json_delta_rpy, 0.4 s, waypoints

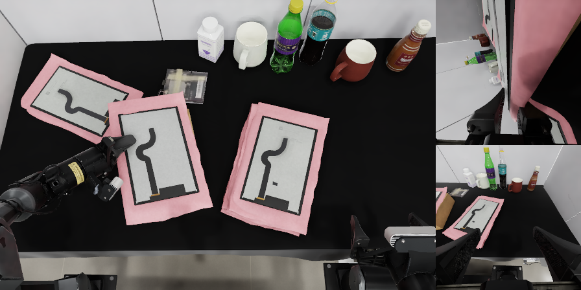R 101 -305 195, 85 -2 -53, -1 -100 3, 100. L 317 199 99, 61 -67 -43, -12 45 -88, 18. Camera -11 -3 857, 39 0 -92, -4 -100 -1

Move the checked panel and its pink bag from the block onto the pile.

{"left": {"position": {"x": 6.4, "y": -13.0, "z": 35.8}, "rotation": {"roll": -3.8, "pitch": -1.6, "yaw": 0.4}, "grip": 0.00}}
